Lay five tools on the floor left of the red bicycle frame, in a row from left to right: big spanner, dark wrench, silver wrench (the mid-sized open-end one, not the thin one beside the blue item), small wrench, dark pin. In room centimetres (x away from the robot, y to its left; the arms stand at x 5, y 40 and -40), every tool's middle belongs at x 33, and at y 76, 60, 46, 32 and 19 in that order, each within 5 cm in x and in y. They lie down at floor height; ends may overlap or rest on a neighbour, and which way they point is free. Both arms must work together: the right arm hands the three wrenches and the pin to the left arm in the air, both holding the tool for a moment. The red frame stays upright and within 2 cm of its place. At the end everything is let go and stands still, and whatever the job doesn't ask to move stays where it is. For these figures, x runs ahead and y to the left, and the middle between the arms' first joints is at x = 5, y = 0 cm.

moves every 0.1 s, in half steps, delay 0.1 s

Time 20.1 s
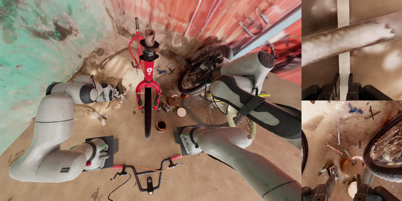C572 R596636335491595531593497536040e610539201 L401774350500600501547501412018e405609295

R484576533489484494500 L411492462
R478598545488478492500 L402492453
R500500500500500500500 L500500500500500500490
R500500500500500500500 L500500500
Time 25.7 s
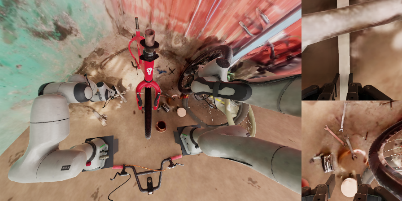C572 R591666341496599516584494555040e606530238 L392772349500600499547500412018e400607295

L505496504
L502498505
L501498504
hold
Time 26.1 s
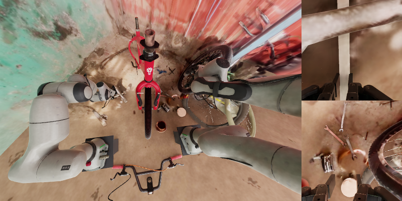C572 R591666341496599516584494555040e605530238 L392771349500600499546499411018e400606295

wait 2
R498512506498498499500 L494502500
R496524511498496499500 L488500498
R494542517495494496500 L477500494
R491560525495490496500 L467500491
R490576535493488495500 L456502487
R487590542491484495500 L448502484
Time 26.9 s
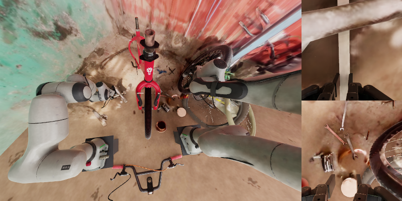C572 R590669341497599515582494556040e604531242 L390771349500600499546499411018e398605295

R487600548489484494500 L443504480
R483608553487482493500 L440506479
R483612555487482493500 L435506475
R481616555489482496500 L429506473
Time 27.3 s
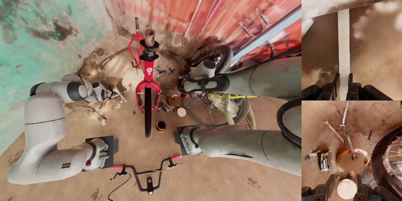C572 R589681346500600510578494563040e599533258 L382770346500600499546499411018e393605294

R478616551489482496500 L423506471
R476616549489482496500 L419506471
R477614547489482496500 L420504470
R478610545489482496500 L420502470
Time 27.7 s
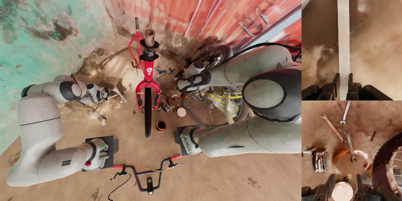C572 R587696351503600504572495569040e593540276 L370770343500600499546499411018e385604293

R482602540491484497500 L418488463500496500490
R484594535490484499500 L416474456500492500490
R486582529492486499500 L411458445500486500490
R486572523492486499500 L407444438502482501490
